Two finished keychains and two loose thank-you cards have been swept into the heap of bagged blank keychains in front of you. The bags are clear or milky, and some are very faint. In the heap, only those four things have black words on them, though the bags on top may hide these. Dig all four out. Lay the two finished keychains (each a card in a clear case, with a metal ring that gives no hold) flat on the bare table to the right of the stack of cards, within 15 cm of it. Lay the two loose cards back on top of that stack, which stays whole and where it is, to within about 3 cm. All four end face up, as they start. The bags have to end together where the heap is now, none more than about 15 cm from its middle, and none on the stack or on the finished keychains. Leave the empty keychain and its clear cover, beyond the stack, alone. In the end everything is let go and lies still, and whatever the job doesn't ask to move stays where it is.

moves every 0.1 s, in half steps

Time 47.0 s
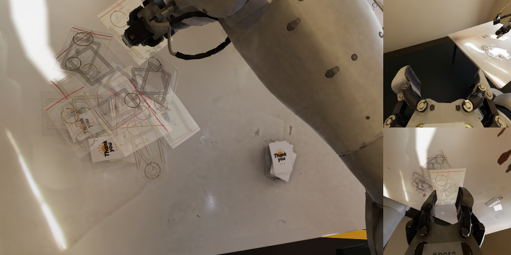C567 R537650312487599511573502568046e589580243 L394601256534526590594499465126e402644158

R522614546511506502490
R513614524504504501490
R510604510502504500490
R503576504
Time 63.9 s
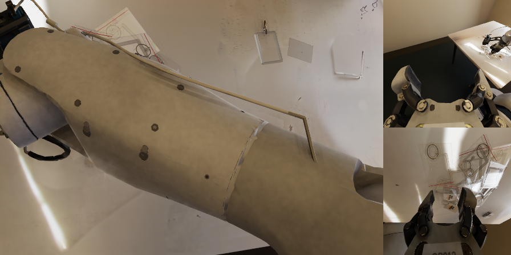C567 R514667286512596525581476554059e564565240 L394601256534526590594499465126e402644158

R547506441542496493500
R527510464522496495500
R508504482
hold
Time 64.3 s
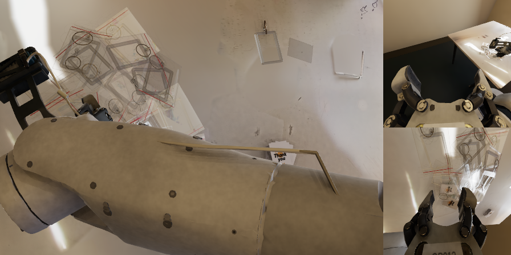C567 R519668280513592538579467552059e570561238 L394601256534526590594499465126e402644158

hold
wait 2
R500504502
R501510504498500500500
R503512504
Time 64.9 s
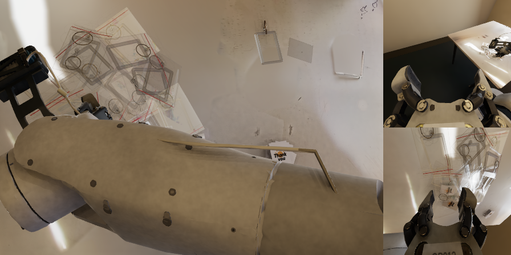C567 R519669281513592538579468552059e569562238 L394601256534526590594499465126e402644158

R505512503
R504514501e489494496
R504512501e487492495
R505508505
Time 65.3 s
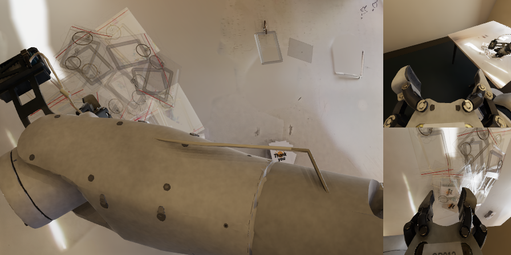C567 R520671281513592537579468552059e568562238 L394601256534526590594499465126e402644158

R505512505
R502512502
R502508500500500500475
R500504500500500500475e491494496
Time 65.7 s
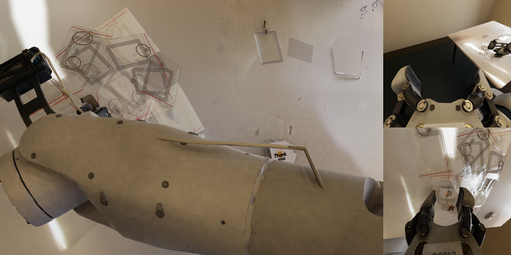C567 R520672282512592537579468552049e568562239 L394601256534526590594499465126e402644158

R502504500498500500484e491494496
R502500502500500500487
R502500502500500500488
R500502500500500500488
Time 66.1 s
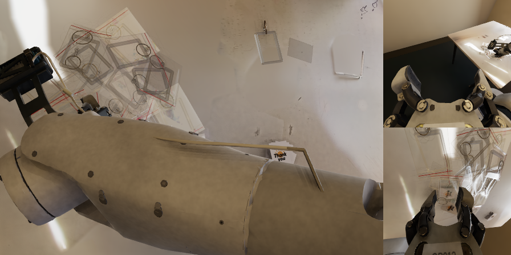C567 R520672282512592537579468552047e567561238 L394601256534526590594499465126e402644158

hold
hold
hold
hold
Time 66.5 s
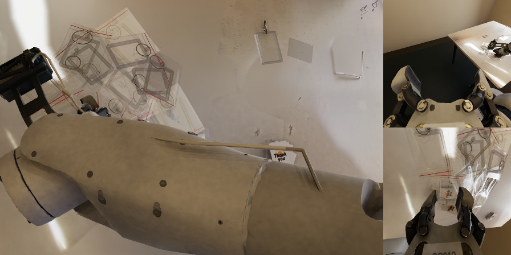C567 R520672282512592537579468552047e567561238 L394601256534526590594499465126e402644158

R498484500496500501490
R494468501493500504490
R469462535478504513490
R447466560461506520490
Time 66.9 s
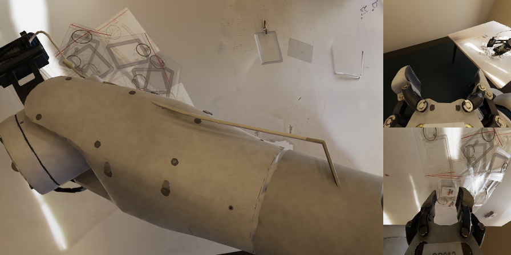C567 R516668284508597523581481556047e567562238 L394601256534526590594499465126e402644158

R448488572463508520490
R456516562467506519490
R473532536478504513490
R488532519491504506490
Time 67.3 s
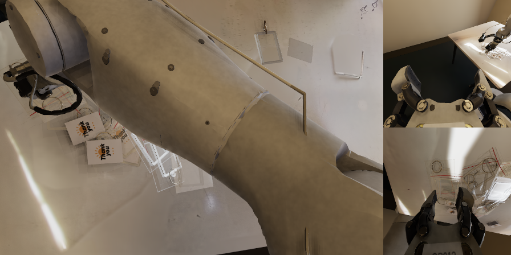C567 R509670294497600503584501555047e562573244 L394601256534526590594499465126e402644158

R495520503496502501514
R498506500498500500509e503514505
R500500502500500500505e507508503
hold
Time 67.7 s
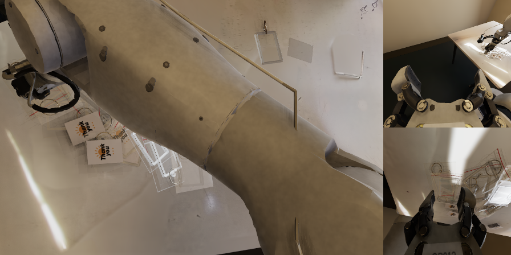C567 R508671294497600502584501555056e562575245 L394601256534526590594499465126e402644158

hold
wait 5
R506480491500484500500
R515462483500466498500
R528464466500448498485
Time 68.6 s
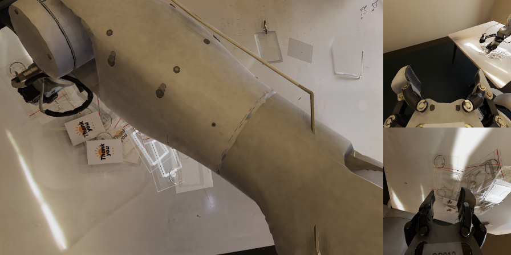C567 R511667292497600501573501569053e565572243 L394601256534526590594499465126e402644158

R539476451500438498485
R549488441497434496491
R551492440499434496500e562478485
R548498439499434496500e565488486
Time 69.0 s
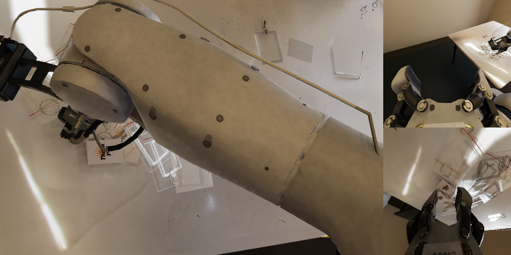C567 R521665281500600501532499595041e575565240 L394601256534526590594499465126e402644158

R542502436495432497500
R536512446497436496500
R532520457500442498500
R517512474498468498500e526510499
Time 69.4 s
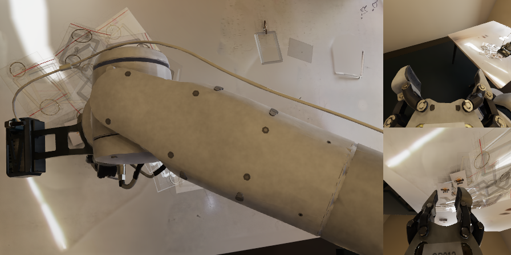C567 R528667273502600501490499600041e583564238 L394601256534526590594499465126e402644158

R506502489498494498500e513510501
hold
hold
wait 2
R500506498
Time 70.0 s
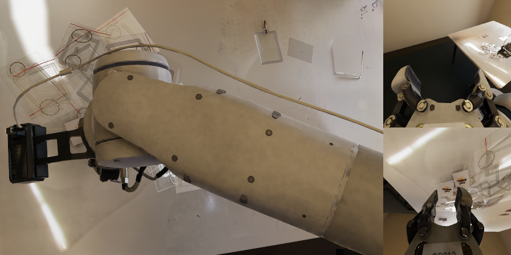C567 R529668272502600500488500599041e585565238 L394601256534526590594499465126e402644158

R500512498
R500516500
R502514500
R502512500
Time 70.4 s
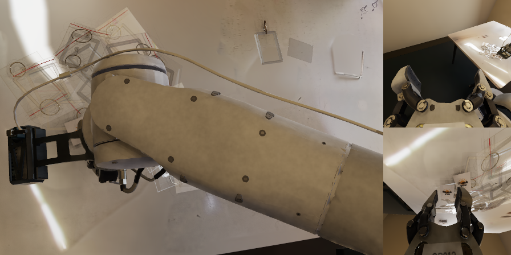C567 R529670272502600500488501599041e584567239 L394601256534526590594499465126e402644158

R500512500
R500514500
R500512502
R502506502498500500477
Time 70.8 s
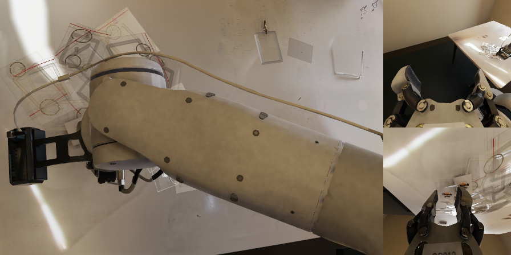C567 R529672272502600499488501599037e584568240 L394601256534526590594499465126e402644158

R500502502500500500477
R500502500500500500486
R502502500500500500491
R502502500500500500491
R502502500500500500491
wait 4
R506478501500506500490
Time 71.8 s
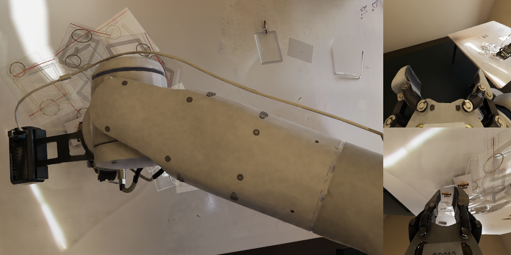C567 R529673272502600499488501599028e584568240 L394601256534526590594499465126e402644158

R513456501500514500490
R553438509502538502490
R590434512502558502490
R620450516502564502490e607500447
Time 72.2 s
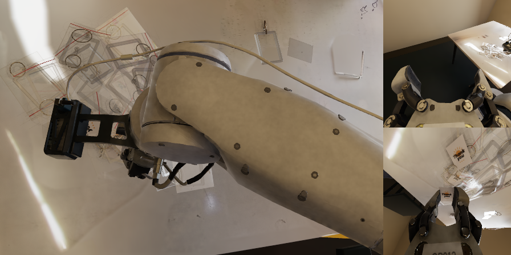C567 R543662272501600498520501598028e596563232 L394601256534526590594499465126e402644158

R626464515502562502490e611518444
R627480510499560504490
R629486512501560504490
R633498513500562502490
